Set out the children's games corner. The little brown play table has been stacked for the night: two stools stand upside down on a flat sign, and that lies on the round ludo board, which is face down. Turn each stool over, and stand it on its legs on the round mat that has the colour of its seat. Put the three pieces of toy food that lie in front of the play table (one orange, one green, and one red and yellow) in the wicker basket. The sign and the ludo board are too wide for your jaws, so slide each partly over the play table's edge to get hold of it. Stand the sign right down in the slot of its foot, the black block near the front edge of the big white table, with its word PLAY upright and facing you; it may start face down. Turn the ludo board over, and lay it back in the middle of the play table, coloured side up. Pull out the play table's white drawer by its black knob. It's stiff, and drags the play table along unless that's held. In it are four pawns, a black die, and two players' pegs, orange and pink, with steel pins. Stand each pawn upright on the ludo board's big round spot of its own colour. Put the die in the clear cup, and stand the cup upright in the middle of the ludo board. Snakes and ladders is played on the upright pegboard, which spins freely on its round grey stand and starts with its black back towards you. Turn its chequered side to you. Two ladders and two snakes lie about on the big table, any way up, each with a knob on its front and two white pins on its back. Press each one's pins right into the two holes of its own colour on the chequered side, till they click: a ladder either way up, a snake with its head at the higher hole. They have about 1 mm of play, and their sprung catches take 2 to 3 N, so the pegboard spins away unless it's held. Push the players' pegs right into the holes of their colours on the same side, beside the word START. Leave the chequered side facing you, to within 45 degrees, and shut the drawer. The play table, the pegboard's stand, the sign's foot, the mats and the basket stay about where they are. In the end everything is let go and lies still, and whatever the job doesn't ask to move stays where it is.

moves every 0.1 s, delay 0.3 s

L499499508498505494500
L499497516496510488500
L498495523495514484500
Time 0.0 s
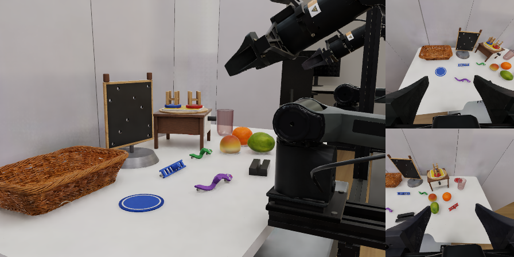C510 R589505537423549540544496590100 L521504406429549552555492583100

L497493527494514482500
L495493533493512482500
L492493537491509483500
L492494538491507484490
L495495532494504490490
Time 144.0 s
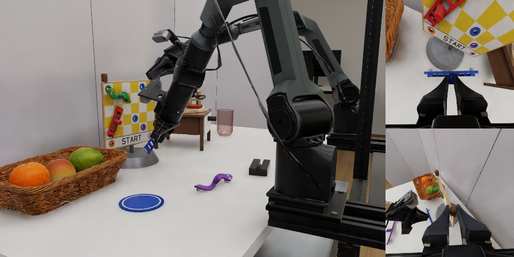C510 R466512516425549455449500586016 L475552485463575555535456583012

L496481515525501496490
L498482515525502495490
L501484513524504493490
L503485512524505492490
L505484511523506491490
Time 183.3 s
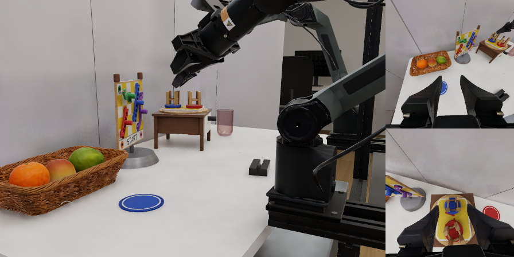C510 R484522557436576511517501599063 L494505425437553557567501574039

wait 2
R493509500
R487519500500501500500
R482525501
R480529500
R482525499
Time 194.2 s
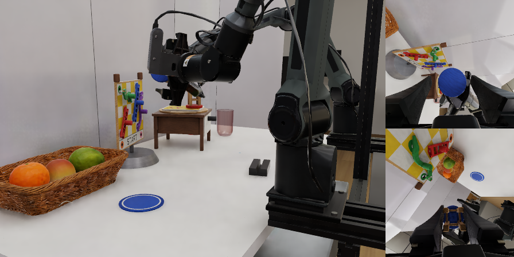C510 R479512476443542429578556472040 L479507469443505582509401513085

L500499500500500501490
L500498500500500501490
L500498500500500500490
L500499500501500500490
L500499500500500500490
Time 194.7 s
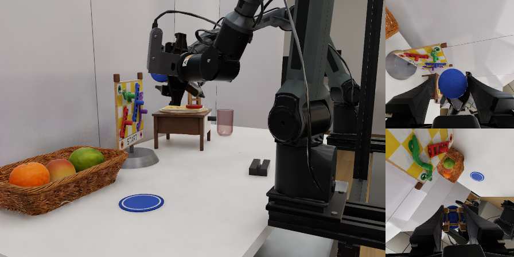C510 R479512476443542429578556472040 L478507469442506581509401514068

L500499500500500500490
L500500500500500500490
L500500500500500500495
L500500499500500500495
L500500500500500500495
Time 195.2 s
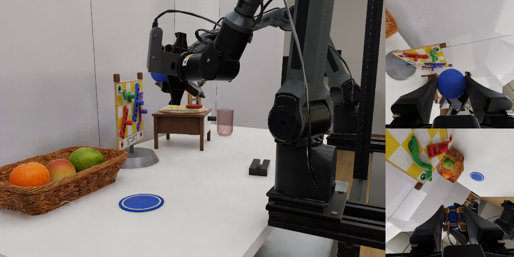C510 R479513476443543429578556472040 L478507469442505581510401514057

L500500500500500500505
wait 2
R500499500500500500520
R500499500500500500520
R500499500500500500512
hold
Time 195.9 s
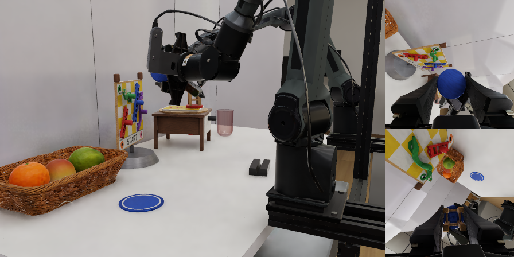C510 R479513476443543429578556472043 L478507469442506581510401514057

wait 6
R507496509
R514491517
R519488525 L499509491494503504500
R521489529 L497518482487506509500
R524496528509498502500 L497526476482508512500
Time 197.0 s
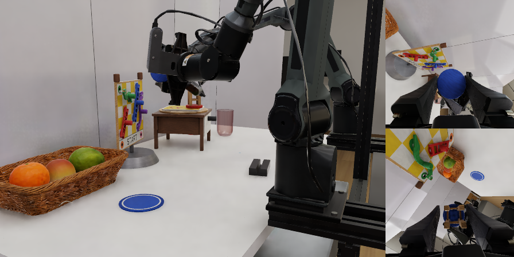C510 R480511477443542429578556471058 L478507469442506581510401514057

R526503526517496504500 L500529475480510514500
R528507525522494506500 L501529475479511514500
R529508525523494506500 L501530475479511514500
R529509526524494506500 L501531475479511514500
R528509526524494507500 L501531474479511513500
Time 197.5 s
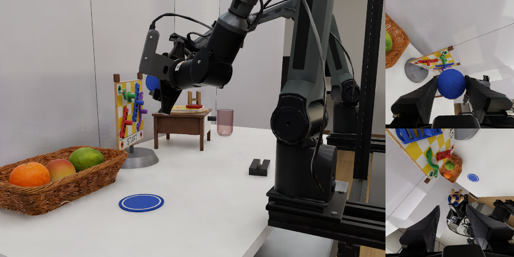C510 R489505487443546432576561478058 L476514461447514584523407530057

R527509528525494507500 L501531474479511513500
R527508528524495507500 L501531474479511513500
R526507529524495507500 L500532474479510513500
R525507529525495508500 L499532473479510513500
R525507529525495508500 L498532473479510513500
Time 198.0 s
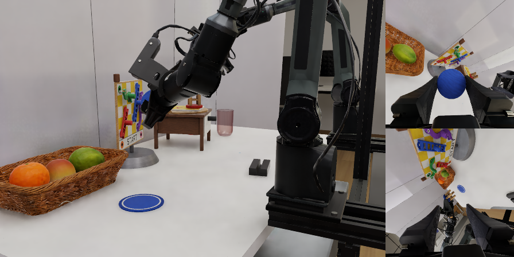C510 R502506495444560443571571506058 L475525451455528585546426549057

R525507530525495508500 L497532472479510513500
R524506530525495508500 L497531472479510513500
R524506530525495508500 L496531472479509513500
R524505530525495508500 L496531471478509513500
R524505530525495508500 L496531471478509513500
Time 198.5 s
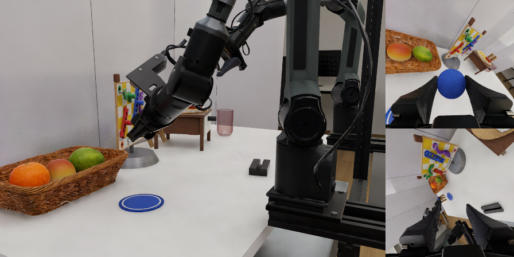C510 R513506505442570459561571534058 L474536440459543581565452558057

R524504529524495508500 L497530471479509512500
R524504529524495508500 L497530472480509512500
R524504529525495508500 L497530476483508510500
R524503529525495508500 L498530480486507508500
R524502529525494508500 L498528486490504505500
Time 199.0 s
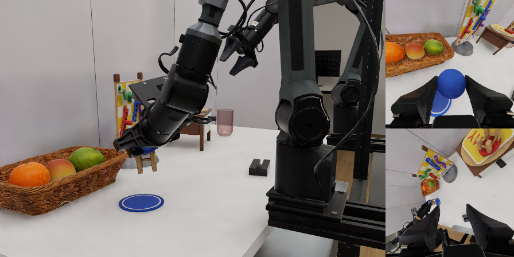C510 R525506514437574477550562560058 L472547429459557572579483558057

R524502529525494508500 L498525490494501503500
R524502529525494508500 L499522494
R524502528525494508500 L500520496
R524501528525494508500 L501512498
R523500527525494508500 L502506499
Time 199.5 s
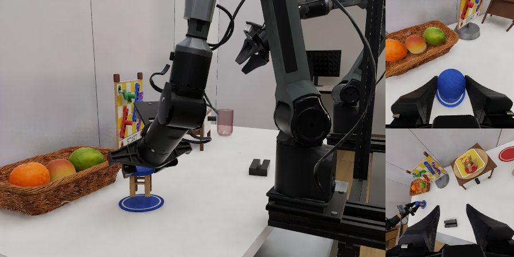C510 R535506523431572493540547579058 L472557423460563566586500552057

R515500519518496505500 L503504498
R513501517516496505500 L504505498501499498514
R512501516515497504500 L504505498501499497514
R512501516515497504500 L504504499501499497509
R508500511510498504500 L503502500
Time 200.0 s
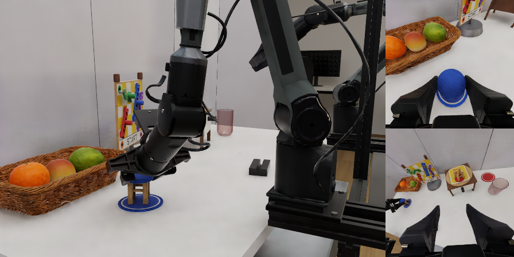C510 R546506534423564509529523593058 L471560423458563565585502552060

R506500509508498503500 L503501500
R505501508507498503500 L502501500
R505501509507498503500
R505501509507499503500
R505501508506499502500
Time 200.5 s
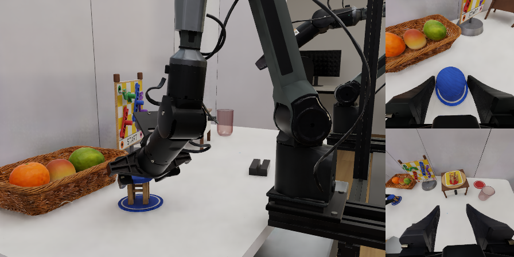C510 R551506538420559515525509596058 L471561422459564565585501553070

R505501508506499502500
R504502507505500502500
R502503504
R501504502
R500503503
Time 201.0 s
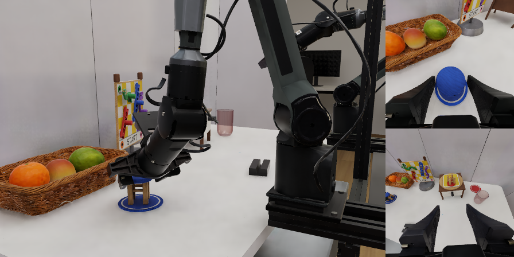C510 R554505541418554518523502597058 L471562422459564565585500553070

R500504503
R500504503
R499502502
R499501502
R499501502
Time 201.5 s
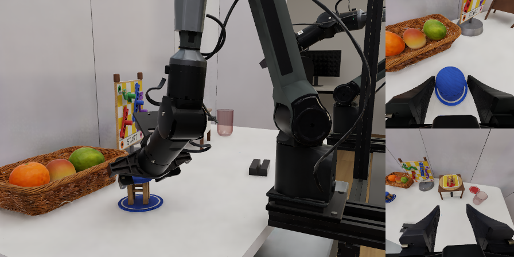C510 R554505541417553518522500598058 L471562422459564565585500553070

hold
hold
hold
R485499497499497501500 L503495495
R471497493498495502500 L506490490499500501500
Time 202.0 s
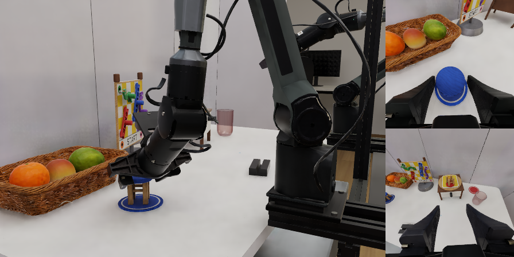C510 R554505541417552519523500597058 L471562422459564565585500553070

R460493490498494504500 L509486486
R466491492498496504500 L507487488
R466491492499497505500 L504488490497500502500
R463492491500496504500 L501488490496500504500
R458492489500496505500 L499487488495499505500
R467493491500497504500 L499490489495499504500
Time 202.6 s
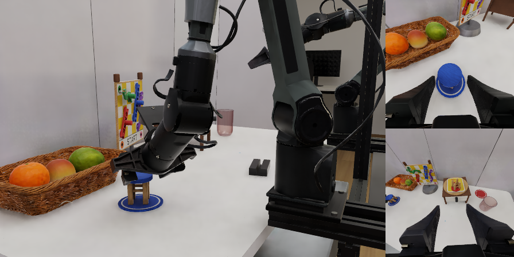C510 R543505539415551513517504598058 L474558419459563566585500553070

R469494491500498504495 L496492491494499505500
R469495489500498504495 L493492492493498506500
R463495486500498505490 L488491492491498508500
R459496484500498506490 L484490492489497510500
R457497483500498506490 L482489493488497511500
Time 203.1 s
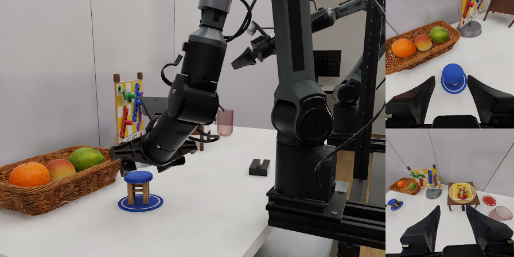C510 R529505535413549508513506599056 L473554416455564563584507553071

R468496486501498505490 L485491494490497509500
R471496487501499505490 L485491494491497508500
R470496486500499505493 L483490494491497508500
R465498482500499505500 L480488494489497510500
R463499479500499506500 L476485494488497511500
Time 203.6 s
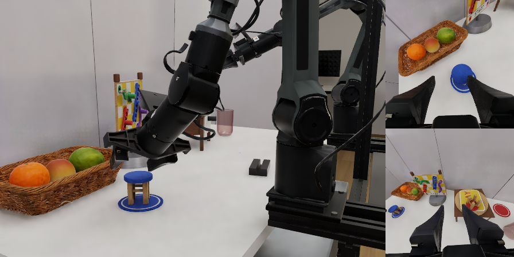C510 R514507529411545505510507599037 L469551413447565554582522554071

R461500476501499507500 L475483494487496511500
R471499482500499506500 L479486495489496509500
R472499481500500506500 L480485496490496507500
R469500478499500507500 L479483498489496506500
R465502474500500508500 L477480499488495506500
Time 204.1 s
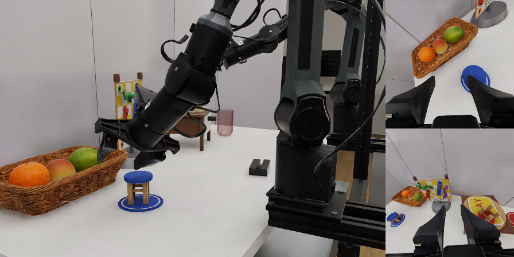C510 R501509522408540505508508599033 L463548412439566543577538552071

R473501480500500506500 L482483499491496505500
R474501478499500506500 L483481503493496503495
R472502475499500507500 L482479509493496501495
R469504471499501508500 L481476513493496499490
R476503477499501507500 L485480510494497499490
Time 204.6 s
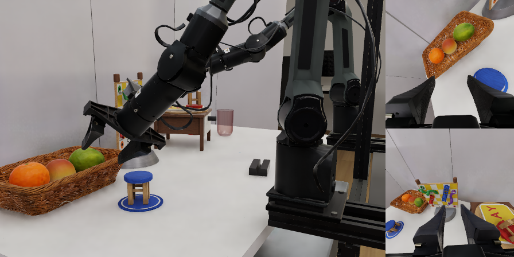C510 R489512514406533505508508599033 L456544411433567531572550549070

R477503477499501508500 L488480514497497497490
R476504474498501509500 L489479520497496497490
R482501479498501507500 L491481517500499495490
R481503477499500507500 L491482519501500493490
R485499483499501506500 L495488515501502493493
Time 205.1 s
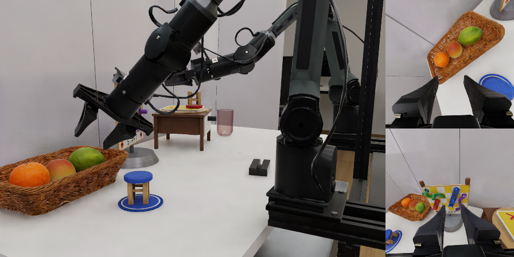C510 R478517504404526506508508599033 L449538416433571523571552547053

R482503477499501508500 L497487525504503491500
R480506471498501509500 L498486532505504489500
R477509466498501511500 L499484537506505488500
R482505473498501508500 L501488530505504491500
R490499484499501505500 L503487533507506491500
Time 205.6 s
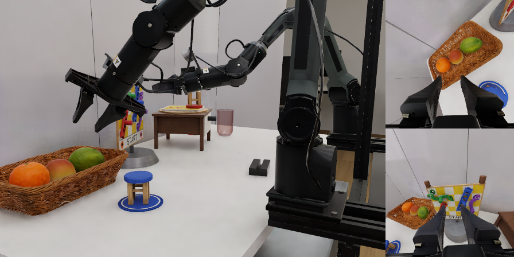C510 R471521496402518507509509599033 L446532423438575523574547548041

R496494494499500503500 L504486538510509489500
R498491498 L504485537510510490500
R499492498 L506483541512512491500
R499492498 L507481543514512491500
R498492498 L507483536512511493500
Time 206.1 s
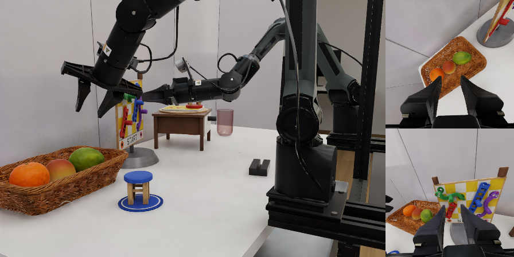C510 R466525489401512508509511599033 L444527435450580533582532547041

R499493498 L508480537513512494500
R499494498 L508477540515514494500
R500496498 L507480533513512496500
R500496498 L509477534514513497500
R500497499 L509474536516514497500
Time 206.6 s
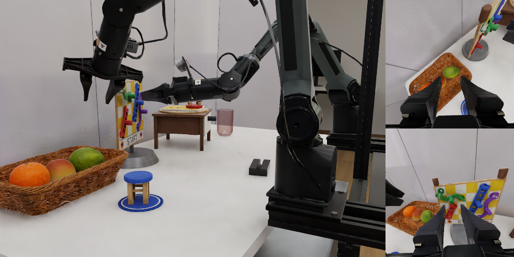C510 R465525489401511508509511599033 L445521448464578551591517539041

R500497499 L508478529513512498500
R500498499 L509477528514512498500
L509477525513512498500
L509477525513511499500
L508480519511509500500
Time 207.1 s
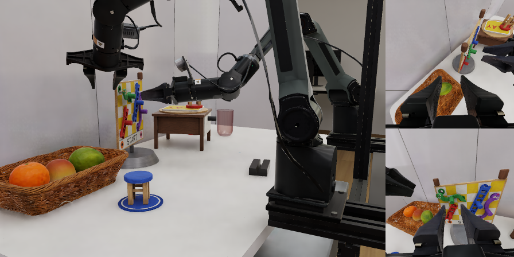C510 R465524488401511508509511599033 L446515460475569569596507527041

L508482517510508500500
L507483515509508500500
L507483514509507500500
L507484513508507500500
L506484512508506500500
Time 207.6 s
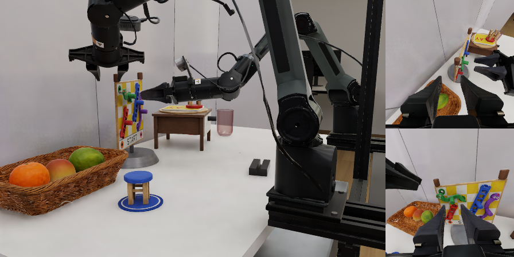C510 R465524488401510508509511599033 L448511467484560579598503518041

L506485512508506500500
L507485512508506500500
L506486510507506500500
L506487508505505501500
L505488506504504501500
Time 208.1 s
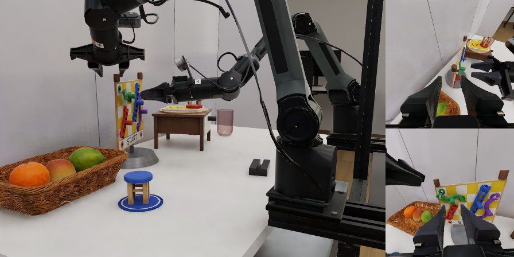C510 R465524488401510508509511599033 L449508471488554584599501513041

L505489505503503501500
L505489504503503500500
L505490504503503500500
L505490504503503500500
L504492504503502500500
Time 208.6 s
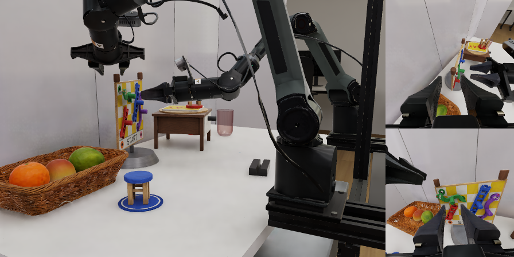C510 R465524488401510508509511599033 L449507472490552585599501511041

L503495502
L501497501
hold
hold
hold
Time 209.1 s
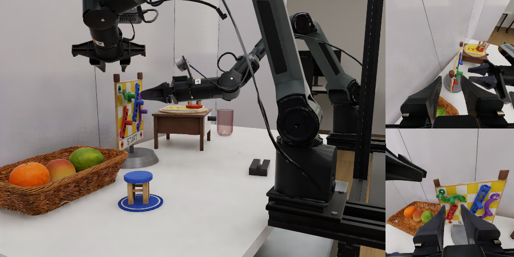C510 R465524488401510508509511599033 L450505473492549587600500509041

L500504507
L499507513
L498508513
L498510515
L498509514
L498508512
L498507510
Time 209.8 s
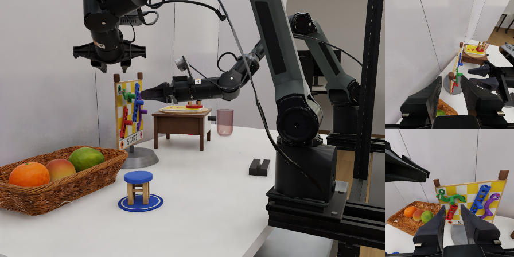C510 R465524488401510508509511599033 L450506475492549587600500509041

L498507509
L497507510
L497507510
L498506509
L498504506
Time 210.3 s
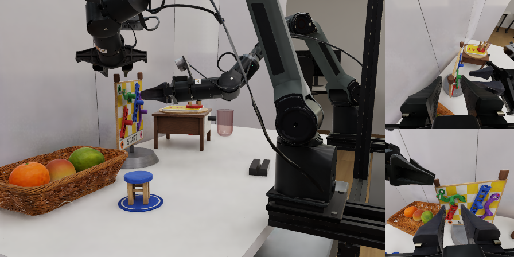C510 R465524488401510508509511599033 L450509479492549587600500509041

L499503504
L498502503
L499503503
L499502503499500500486
L499502502499500500486
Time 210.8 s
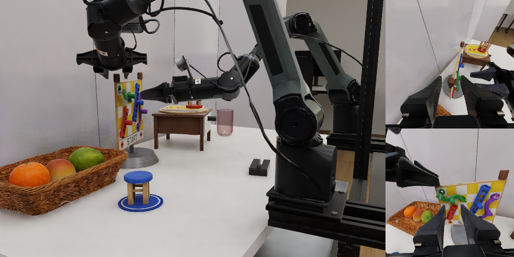C510 R465524488401510508509511599033 L450510481492549587600500509041

L499502501500500500493
L500502500
hold
hold
hold
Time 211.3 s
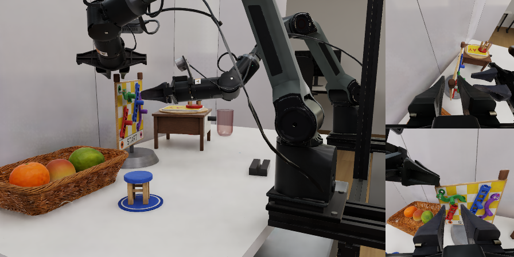C510 R465524488401510508509511599033 L449510482492549587600501509027

hold
hold
hold
hold
L501501499500500500493
L500501500500500500493
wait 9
L500499500500500500495
L500499500500500500495
hold
hold
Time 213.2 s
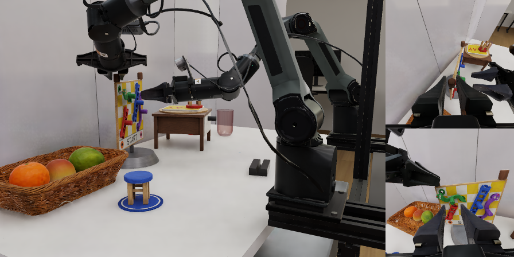C510 R465524488401510508509511599033 L449511481492549587600501509021

hold
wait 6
L500500500500500500484
L500500500500500500484
L500500500500500500485
L500500500500500500485
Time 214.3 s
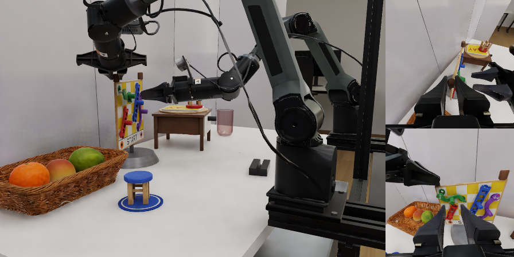C510 R465524488401510508509511599033 L449510482492549587600501509016

L500500500500500500485
L500501500
L500502500
L500501499
L500501500
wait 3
R493500501
R487501501
R487503501
R487511502502500497500
R488515503502500496500
R489515503502500496500
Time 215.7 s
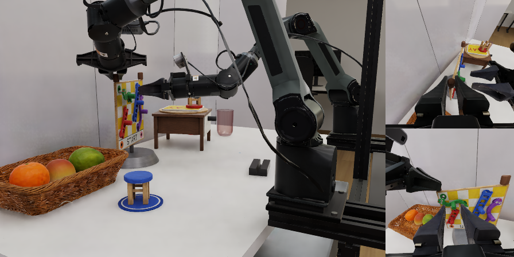C510 R463520488401507508509513599033 L449510482492549587600501509015

R491515504502501497500
R491515504502501497500
R491515503501501496500
R490514504501501496500
R493514504501500496500
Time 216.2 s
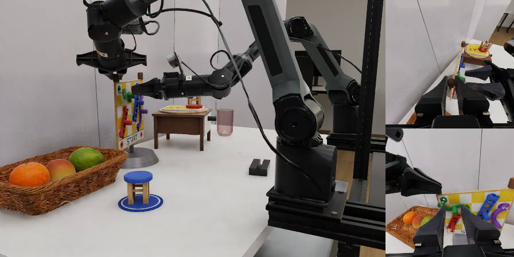C510 R459520488400507507508512599033 L449510482492549587600501509015

R496514504501500496500
R498514504500501496490
R499514503501500497490
R499513503501500497495
R499514503500500497500
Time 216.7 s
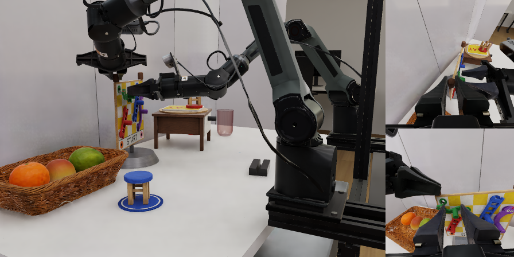C510 R456521488401507507508511599031 L449510482492549587600501509015

R499512502
R500508501
R500504500500500499495
R500501500500500499495
hold
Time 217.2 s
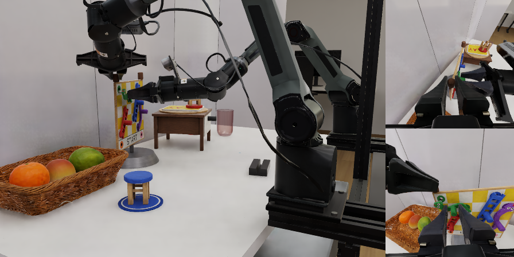C510 R456524489401509508509510599024 L449510482492549587600501509015

hold
hold
hold
R500499501500501500495
R500499501500501500495
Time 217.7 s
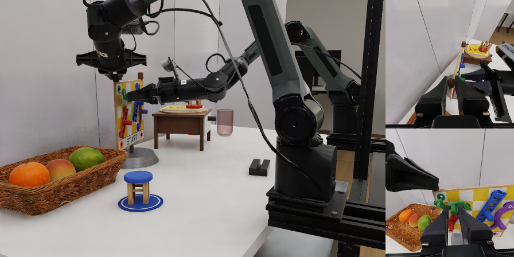C510 R456524488401510507508510599019 L449510482491549587600501509015

hold
hold
R500498499
R500498499
R500498499
hold
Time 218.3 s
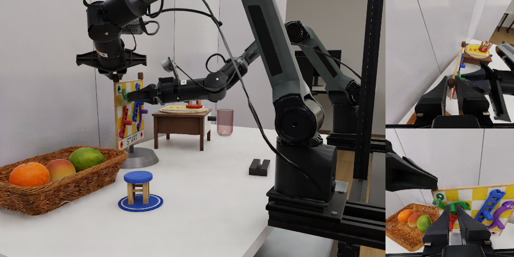C510 R456525489401511508509510599015 L449510482491549587600501509015

hold
hold
hold
R500499499500500501485
R500499500500500501485
R500499500500500501489
R500499500500500501489
R500499500500500501489
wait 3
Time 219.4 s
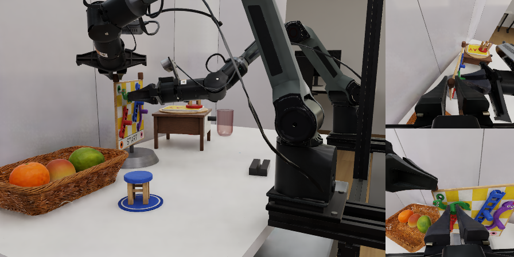C510 R456525489401510508509510599012 L449510482491549587600501509015

hold
R500499500499499500490
R501499500498499500490
R501499500496499501490
R501499500495499501490
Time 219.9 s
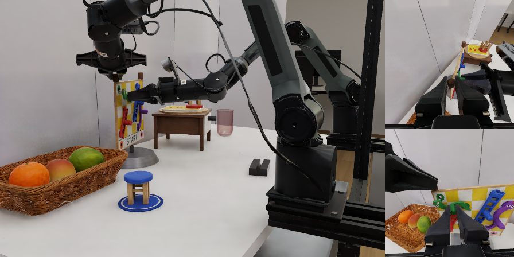C510 R456524489401510509510511599012 L449510482491549587600501509015

R501498500495500501490
R501498500495500500490
R501499500495500500490
R501499500495499500490
R501499500496499500490
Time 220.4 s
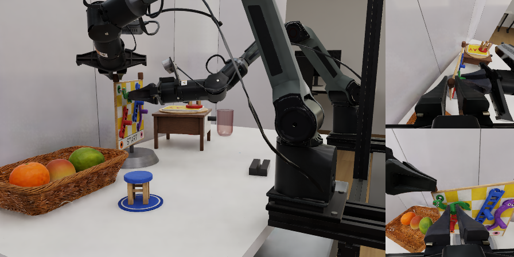C510 R456524489401508508509516598012 L449510482491549587600501509015

hold
hold
hold
R500499500499501498490
hold
